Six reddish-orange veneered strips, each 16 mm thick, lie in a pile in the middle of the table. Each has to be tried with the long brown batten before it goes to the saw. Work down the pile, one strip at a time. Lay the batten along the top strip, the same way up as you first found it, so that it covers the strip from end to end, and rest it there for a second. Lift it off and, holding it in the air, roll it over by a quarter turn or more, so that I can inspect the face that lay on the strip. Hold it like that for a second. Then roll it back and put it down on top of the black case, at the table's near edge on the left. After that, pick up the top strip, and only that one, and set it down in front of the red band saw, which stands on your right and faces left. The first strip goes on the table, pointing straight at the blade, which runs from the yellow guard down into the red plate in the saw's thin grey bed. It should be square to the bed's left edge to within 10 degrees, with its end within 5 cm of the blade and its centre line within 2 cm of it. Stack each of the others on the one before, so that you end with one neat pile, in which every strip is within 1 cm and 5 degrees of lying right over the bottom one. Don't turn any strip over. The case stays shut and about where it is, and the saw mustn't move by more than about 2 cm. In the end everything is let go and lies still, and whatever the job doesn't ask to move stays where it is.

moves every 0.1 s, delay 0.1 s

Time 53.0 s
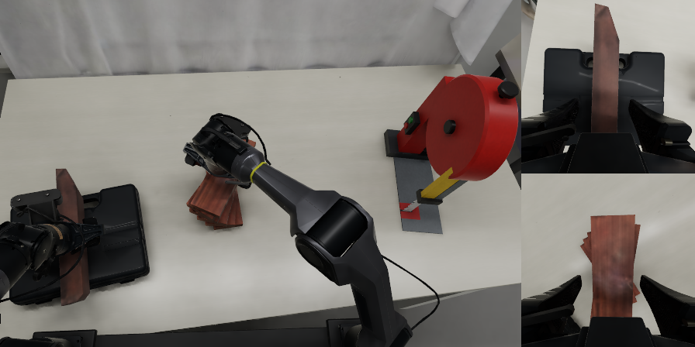C564 R498695343507597523592503462100 L420698303490593534597501526085

R502505501 L500507500
R502503501 L500504500
R502503501 L500504499
R501503501 L500504499
R501503501 L500503499
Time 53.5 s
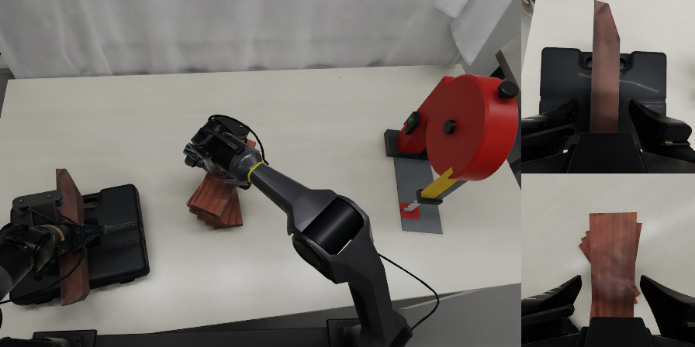C564 R498696343508597523592502462100 L420699303490593535597500526085

R502503501 L500503499
R501502501
R501501501
hold
hold
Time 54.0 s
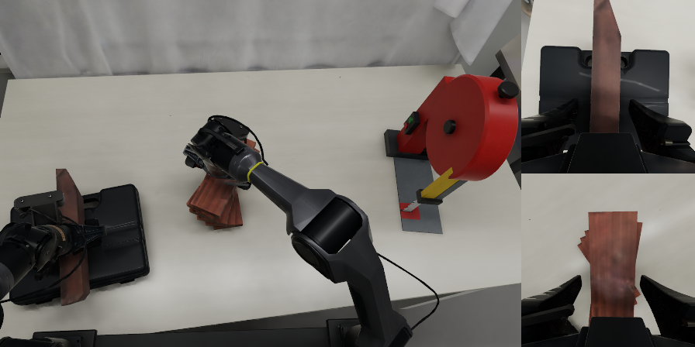C564 R498697343508597522592501462100 L420700303490594534597501526085

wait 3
R500500500500500500460
R500500500500500500460
R500500500500500500466
R500500500500500500481
R500500500500500500481
